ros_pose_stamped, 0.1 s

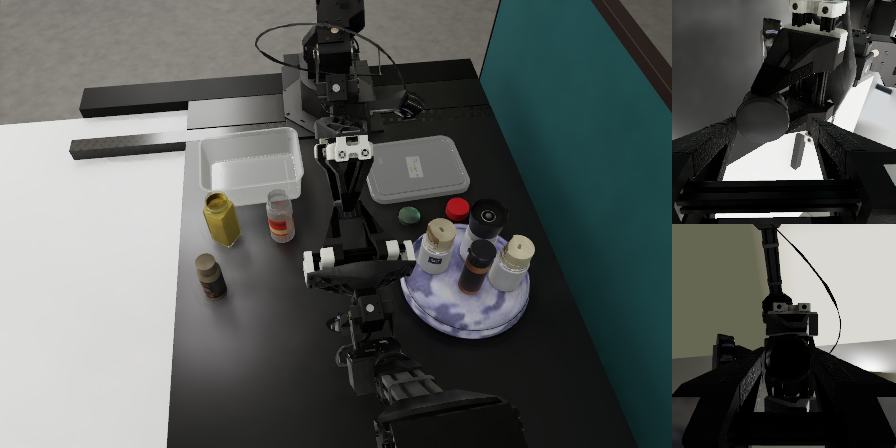R -22 -4 195, -4 99 12, -100 -5 6, 34. L -27 7 216, -1 -71 -71, 10 -71 70, 58. Camera -98 -466 815, 7 59 -81, 99 -12 0
right_pose: {position: {x: -0.0223, y: -0.0035, z: 0.1946}, orientation: {x: -0.465, y: 0.474, z: 0.556, w: 0.500}}
right_gripper: {position: 0.0342}
left_pose: {position: {x: -0.0270, y: 0.0072, z: 0.2160}, orientation: {x: 0.923, y: 0.042, z: -0.024, w: 0.381}}
left_gripper: {position: 0.0581}

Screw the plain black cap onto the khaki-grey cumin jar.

right_pose: {position: {x: -0.0223, y: -0.0034, z: 0.1948}, orientation: {x: -0.464, y: 0.474, z: 0.556, w: 0.500}}
right_gripper: {position: 0.0000}
left_pose: {position: {x: -0.0237, y: 0.0096, z: 0.2074}, orientation: {x: 0.927, y: 0.045, z: -0.022, w: 0.372}}
left_gripper: {position: 0.0590}
